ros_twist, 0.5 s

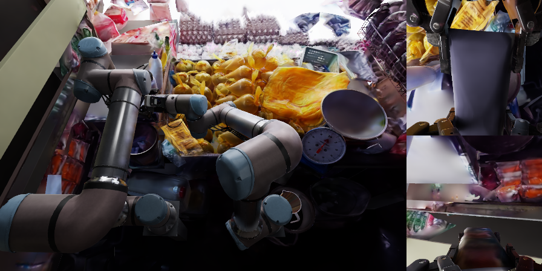R 404 334 518, 25 94 -23, -97 23 -10, 65. L 423 404 499, 14 10 -99, -96 24 -11, 62. Camera -167 18 1177, 52 3 -85, 1 -100 -3

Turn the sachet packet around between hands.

right_twist: {linear: {x: -0.001, y: 0.001, z: 0.000}, angular: {x: 0.00, y: 0.00, z: 0.01}}
right_gripper: {position: 0.025}
left_twist: {linear: {x: 0.001, y: 0.001, z: 0.000}, angular: {x: 0.00, y: 0.00, z: 0.00}}
left_gripper: {position: 0.087}
